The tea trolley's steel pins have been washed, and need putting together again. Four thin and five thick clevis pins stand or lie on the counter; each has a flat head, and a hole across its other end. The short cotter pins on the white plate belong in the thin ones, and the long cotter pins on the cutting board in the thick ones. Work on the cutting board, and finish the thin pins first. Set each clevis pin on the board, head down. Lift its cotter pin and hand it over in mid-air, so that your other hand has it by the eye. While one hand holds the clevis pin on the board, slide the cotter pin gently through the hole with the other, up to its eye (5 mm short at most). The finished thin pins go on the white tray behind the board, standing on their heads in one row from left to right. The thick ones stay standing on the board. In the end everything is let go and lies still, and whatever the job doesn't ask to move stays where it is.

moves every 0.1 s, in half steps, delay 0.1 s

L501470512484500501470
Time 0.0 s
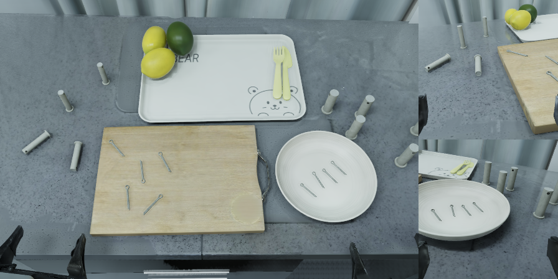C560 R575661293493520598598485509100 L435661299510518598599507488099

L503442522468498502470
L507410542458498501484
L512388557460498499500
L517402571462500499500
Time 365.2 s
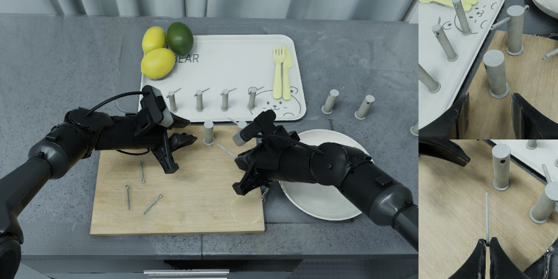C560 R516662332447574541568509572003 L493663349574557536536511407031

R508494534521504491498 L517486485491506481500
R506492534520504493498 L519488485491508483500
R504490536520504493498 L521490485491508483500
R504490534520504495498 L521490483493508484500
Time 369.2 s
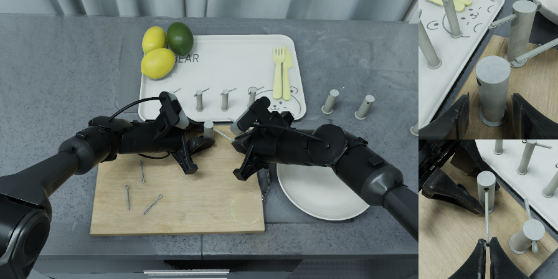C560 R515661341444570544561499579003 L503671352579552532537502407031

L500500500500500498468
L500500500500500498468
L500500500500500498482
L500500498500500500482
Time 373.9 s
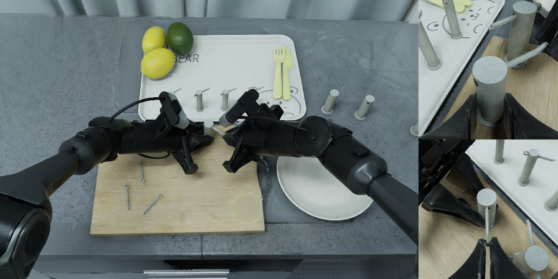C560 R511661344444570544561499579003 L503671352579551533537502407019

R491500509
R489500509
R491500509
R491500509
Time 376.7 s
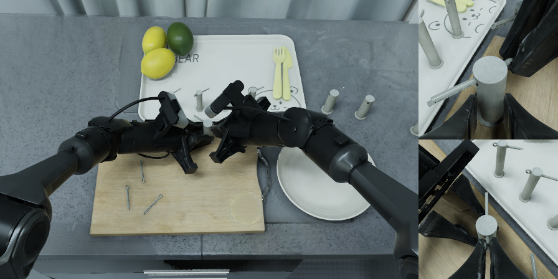C560 R506661349444570544561499579004 L503671352579551533538501407018

R502500500498500500506
R502494498
R502492498
R502492498
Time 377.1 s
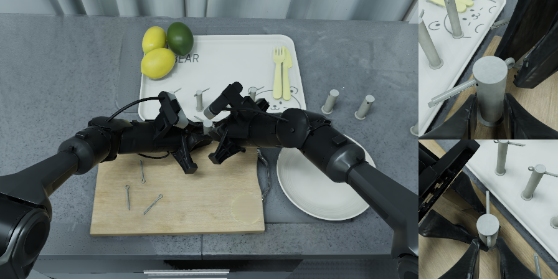C560 R505662349444571543561500579012 L503671352579551533538501407018

R502492498 L500500500500500500514
R502494498 L500500500500500500511
R502494498 L500500500500500500509
R502494500 L498488506
R502494500 L498488506
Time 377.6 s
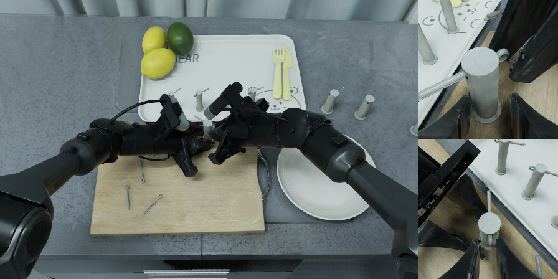C560 R505662348444571543561500579012 L503673351579552531536501407029

R500496500 L498490506
R521490485 L484482501
R542484469 L470476494
R560470472498504500500 L463474490
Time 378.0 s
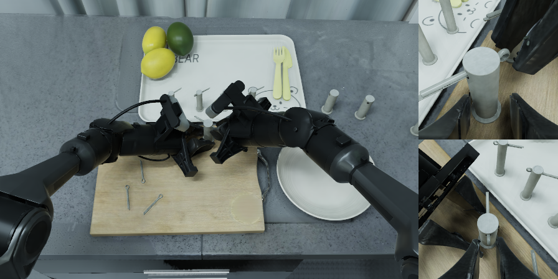C560 R507660348444571544561499579012 L502673351579553531536501407029

R565462482496508500500 L461468489
R562460492492512501500 L465466490
R568476504490518499523 L467464492
R577488515488524497523 L469466492
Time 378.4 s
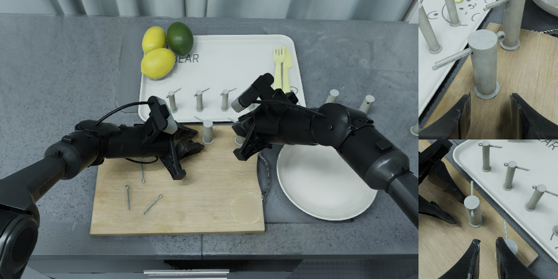C560 R517652345446570546565500576017 L497671348579553531536501407029

R584494525488528497514 L469468492
R557500518492522497500 L478474493
R557504518492524497500 L475468492
R566508522492526499500 L471462488500496496500
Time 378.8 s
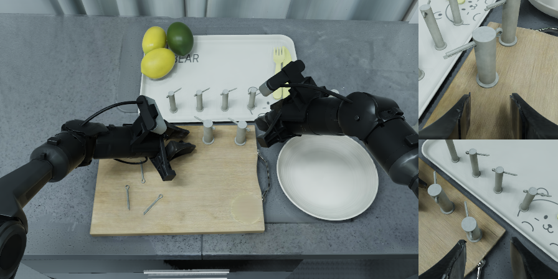C560 R529649348454574549574502567035 L493668347579553531536502407029

R578508525490530499500 L467456486
R584510527490532499500 L464452478498492498500
R586512524492534497500 L462452474494490500500
R584512523492532497500 L464454472494490502500
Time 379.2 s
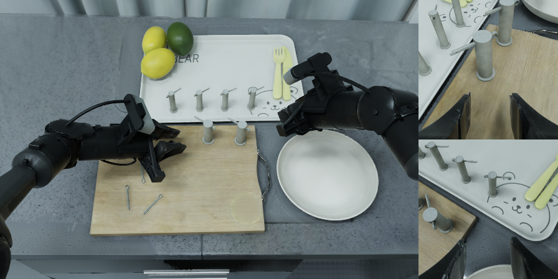C560 R542649351463576553584503554035 L488663344578554533537502407029

R584512523492534497500 L462458470492488503500
R588514522492534497500 L460462469492484505500
R584516521494532496500 L458466471492482505500
R585520518494532496500 L458470475494482504500
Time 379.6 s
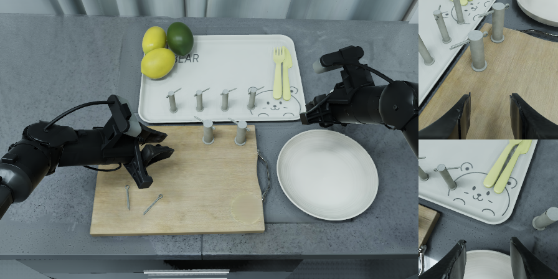C560 R555649354475579556593504537035 L482656337575557534542501409029

R587522516494534496500 L458474477494480504500
R585522516494532498500 L461478481494480502500
R587522514494534498500 L463482484494480502500
R589524512494534496500 L465484486496480502500
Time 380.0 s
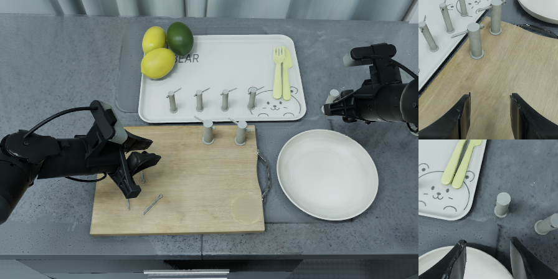C560 R569650356486580558598504519035 L477651331570560538547500412029

R587528510494532496500 L467488490496480502500
R589530508494534496500 L468490494496480502500
R593530508494534496500 L468492498496480502500
R589530506494532496500 L470494500498480502500
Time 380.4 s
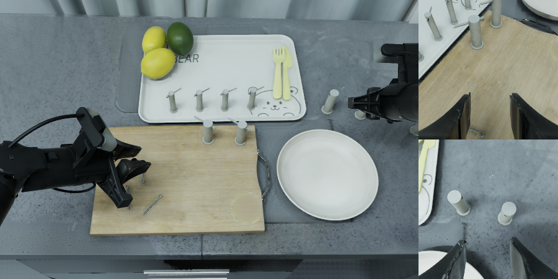C560 R582651356497582558600504501035 L473649327566563541553500415029

R592530504496532494500 L470494502498480502500
R592528502496534494500 L470494504500480502500
R576526503496528494500 L473496510500480500500
R570526503498524496500 L475498510500480500500
